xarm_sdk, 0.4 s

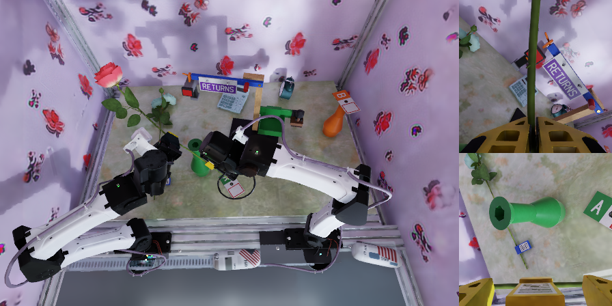R 188 22 266, 50 36 -79, -36 -74 -56, 65. L 245 162 322, 98 -9 -18, 8 -66 75, 4. Camera -188 -22 942, 51 1 -86, -2 -100 -2
right.set_servo_cartesian([188.2, 21.7, 266.4, -144.5, -14.0, -35.4])
right.set_gripper_position(591)
left.set_servo_cartesian([244.6, 162.3, 322.2, 103.4, -39.6, 76.3])
left.set_gripper_position(35)

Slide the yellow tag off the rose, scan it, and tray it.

right.set_servo_cartesian([188.2, 21.7, 268.4, -144.2, -13.9, -35.7])
right.set_gripper_position(581)
left.set_servo_cartesian([244.6, 162.3, 322.3, 103.4, -39.6, 76.3])
left.set_gripper_position(0)
